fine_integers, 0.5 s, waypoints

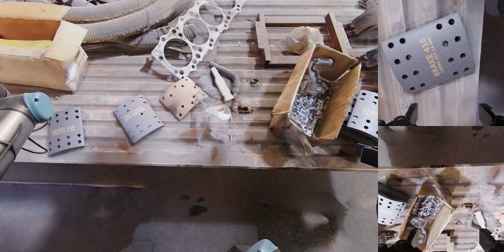R 372 -371 440, 50 -2 -87, 3 100 0, 88. L 520 635 154, -3 25 -97, -100 2 3, 87. Camera 251 -1 838, 38 4 -93, 4 -100 -2
37245,-37060,44043,412,26210,-137,8756,51966,63530,15393,-20719,21228,3020,8709

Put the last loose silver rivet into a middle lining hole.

37245,-37059,44045,412,26209,-137,8760,51982,65270,16293,-20765,21288,2944,8756
